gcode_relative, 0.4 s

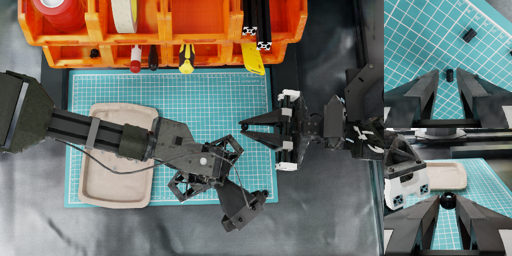R -46 -139 99, 12 99 1, 99 -12 -1, 13. L -124 -52 29, -1 -1 -100, -60 80 -1, 14. Camera -176 -5 800, 18 -4 -98, -3 -100 3

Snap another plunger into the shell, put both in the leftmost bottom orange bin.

T1 G91 G1 X0.0 Y0.0 Z0.0 A0.0 B0.0 C0.0 S0.0
T2 G91 G1 X0.8 Y-0.1 Z-0.1 A0.1 B-0.1 C0.3 S15.5
